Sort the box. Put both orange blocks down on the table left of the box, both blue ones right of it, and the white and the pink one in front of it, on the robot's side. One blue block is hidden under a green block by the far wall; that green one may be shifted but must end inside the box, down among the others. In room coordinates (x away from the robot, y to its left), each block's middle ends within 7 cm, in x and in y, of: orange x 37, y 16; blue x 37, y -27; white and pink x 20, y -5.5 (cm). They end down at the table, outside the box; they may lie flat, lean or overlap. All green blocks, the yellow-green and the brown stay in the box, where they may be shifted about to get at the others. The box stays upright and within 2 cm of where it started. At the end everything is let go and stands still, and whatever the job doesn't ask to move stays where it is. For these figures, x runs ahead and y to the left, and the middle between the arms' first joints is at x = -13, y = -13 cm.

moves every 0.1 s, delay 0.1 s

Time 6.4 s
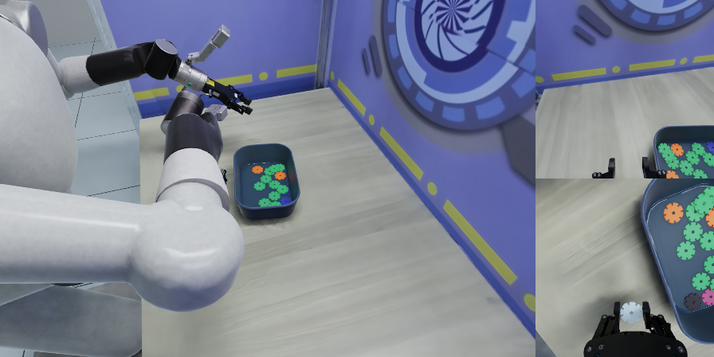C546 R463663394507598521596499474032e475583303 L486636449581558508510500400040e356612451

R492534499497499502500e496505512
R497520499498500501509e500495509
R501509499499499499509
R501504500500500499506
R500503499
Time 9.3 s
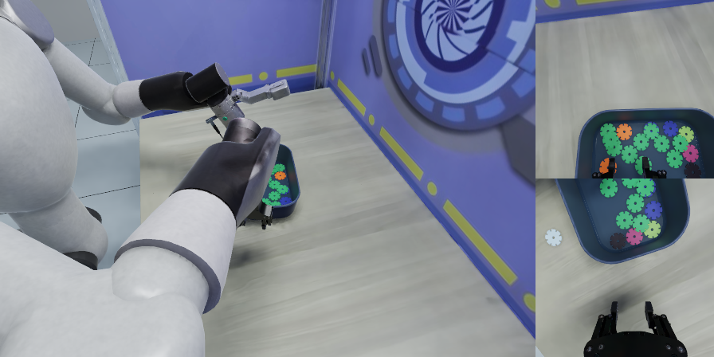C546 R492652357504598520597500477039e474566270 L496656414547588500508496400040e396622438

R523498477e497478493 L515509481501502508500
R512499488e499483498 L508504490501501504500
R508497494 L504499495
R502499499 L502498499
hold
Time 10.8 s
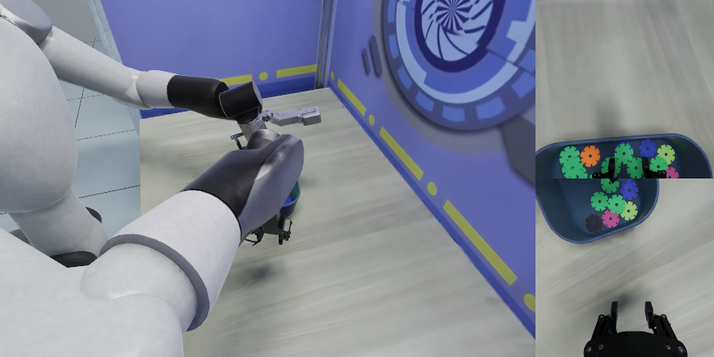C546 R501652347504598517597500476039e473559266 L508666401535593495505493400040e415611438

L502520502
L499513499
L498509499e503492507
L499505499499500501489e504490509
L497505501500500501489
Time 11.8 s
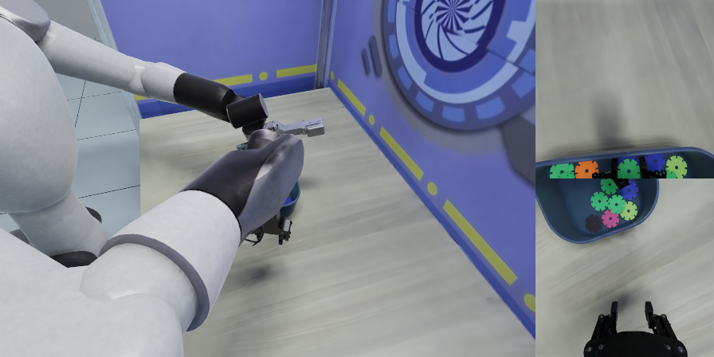C546 R501652347504598517597500476039e473559266 L509671401534594495504493400032e419606442

L502493501
hold
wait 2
L482501505500500505500
L466501510499501510500
L452502517499501513500
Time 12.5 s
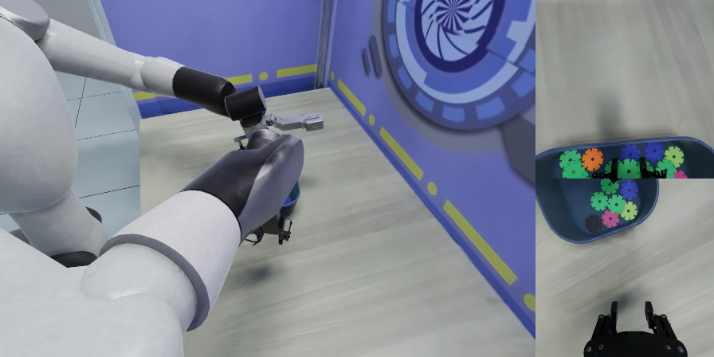C546 R501652347504598517597500476039e473559266 L505669403529595495504493400032e418604445

L443502521499501515500e483481531
L459510516500501511500e490481524
L480515515502500505500
L491511503500500503509
L496505502500500501509e504489505
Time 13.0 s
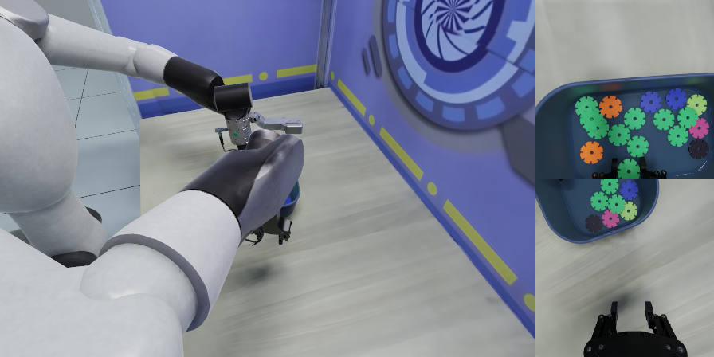C546 R501652347504598517597500476039e473559266 L486672409512599494504493400032e413599454

L500487501500502500506e507478510
L500472504501503500500
L505466507502511498500
L505469509502518498500
L504480508501515499500e505476509
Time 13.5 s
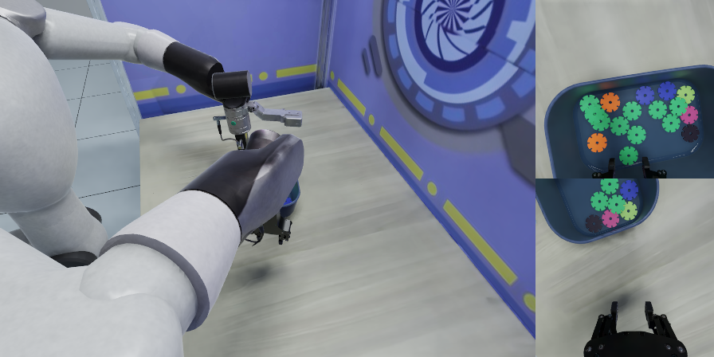C546 R501652347504598517597500476039e473559266 L486663411510599493492494400040e415591458

L504489506500511499500e504478508
L503493509502510499500
L502495507501510499500
L502497505500510499500
L503496509502510499500
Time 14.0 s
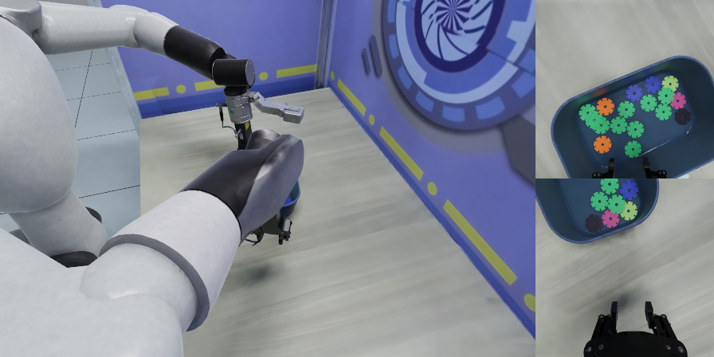C546 R501652347504598517597500476039e473559266 L486659412510599491472494404040e416583461

L503497509502510499500
L503497508501511499500
L502498508501511499500
L502499508501511499500
L501500508501512499500
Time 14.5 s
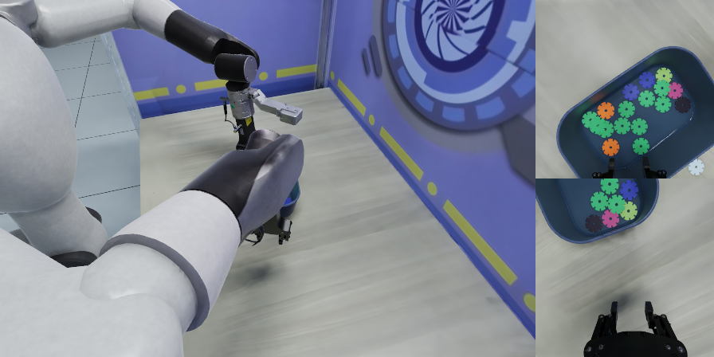C546 R501652347504598517597500476039e473559266 L488658416510599490451496413040e419570462

L502499508500513499500e505473500
L503499509500516498500e507467498
L505497513502519497500
L503498513501522498500
L503499514501524498500
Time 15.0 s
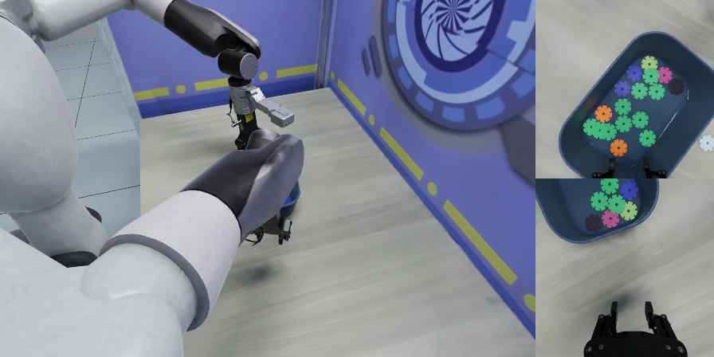C546 R501652347504598517597500476039e473559266 L489658420510599486427498432040e420559462

L503499512501519498500
L502499508500513499500
L502500504500506500500
L502500502
hold
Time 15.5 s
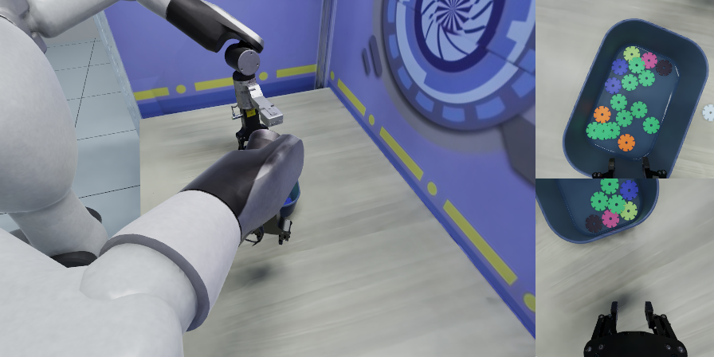C546 R501652347504598517597500476039e473559266 L489658424508598484412499452040e422555461

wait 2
L502508496
L503517493
L501529493
L501535495
L499530497
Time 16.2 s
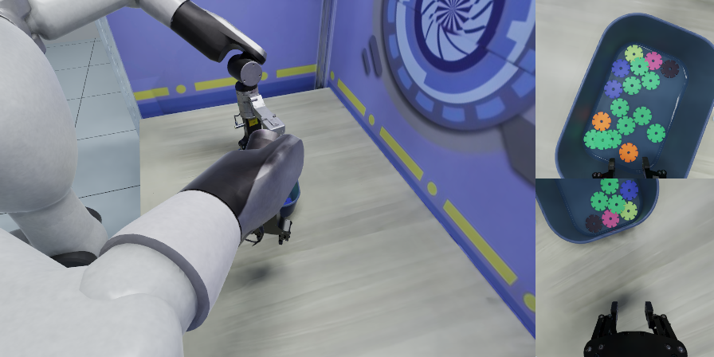C546 R501652347504598517597500476039e473559266 L491664423508598485412500453040e424558459

L498522498
L499513499
L498509499
L499505499500499500489
L498505499500499500489
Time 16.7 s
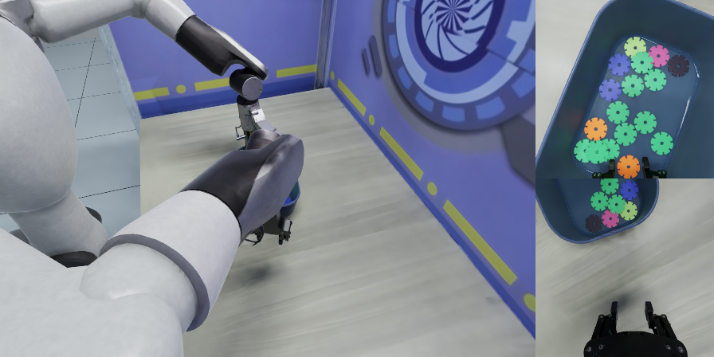C546 R501652347504598517597500476039e473559266 L491674422508598484412500452038e426563457

L498504500500500500493
L498504501
L497490501
L497477501
L501470501
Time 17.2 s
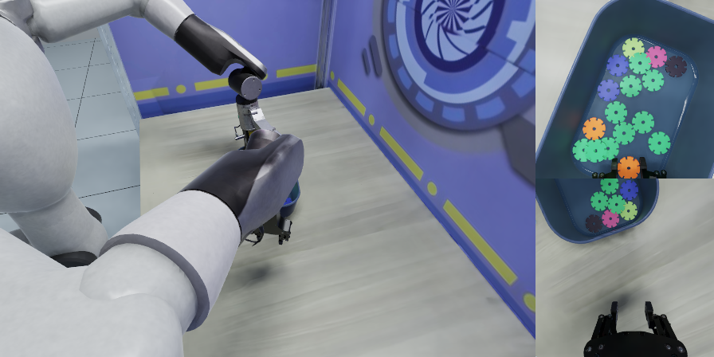C546 R501652347504598517597500476039e473559266 L490673421508598484412499452032e426563458

L503473501
L502485500e495497504
L501494500e497503503
L498500499
hold
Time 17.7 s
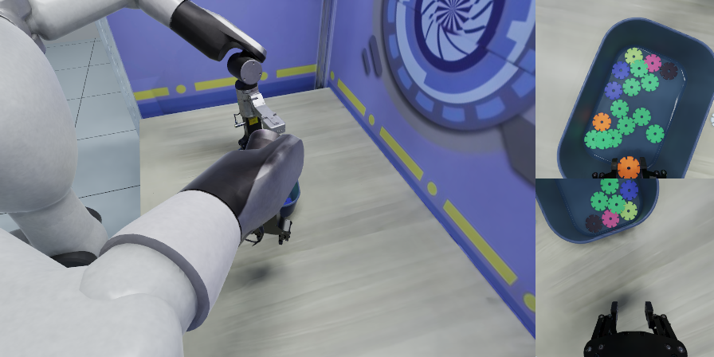C546 R501652347504598517597500476039e473559266 L491663422508598485412500452032e423558460

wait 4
L500486503498501499500
L501471506495502497500
R500500515501501501500 L506469527489502492500
R499499529503501501500e508491524 L507475545483502490500
R497499550506499502500e511493537 L506500562492492495500
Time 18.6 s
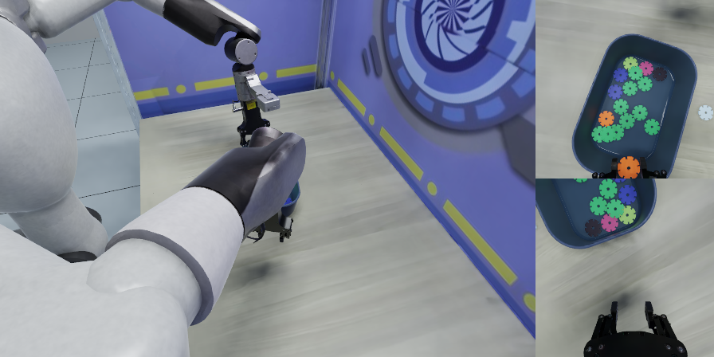C546 R501652348504598518597500475039e474559267 L491654424512596474410500456032e417555464

R500498560506499502500 L507521565501484500500
R497498567507500503500 L504542543509481507500e512522494
R495500568507500503500 L503553527515479512500e528527483
R496504564507500503500 L502544504509489509500
R495508559507500503500 L501531499504496504500
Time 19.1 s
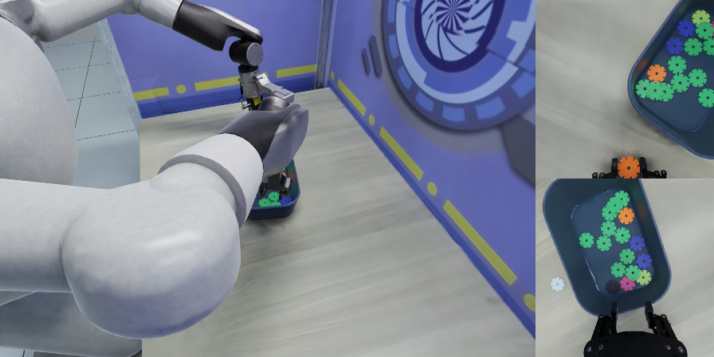C546 R502651378501596529597507475039e479560288 L495666451515598484425500433032e416563465

R495515538504500503500 L500517500502498501509
R495519520 L499509498500500501509
R497513507 L500504499500500500506
R496506502 L499504498
R498502501 L498504497
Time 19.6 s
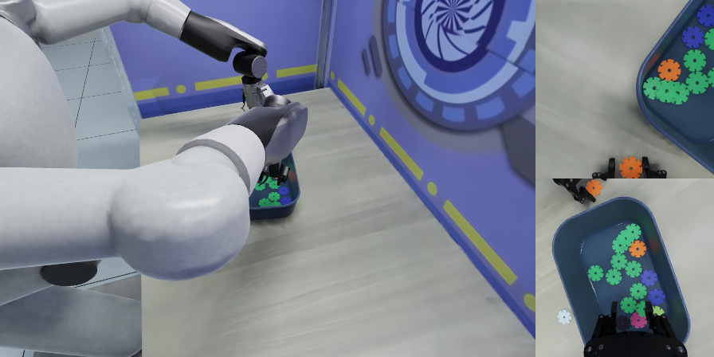C546 R501656395497593535596512475039e479567302 L495674451513598488428501431040e420568462

R499501501 L497504497
L497504498
L497504498
L497504498
L497504498
L497504498
L497504498
L497504498
L497504498
L497504498
L497492498
L497480498
L499459506
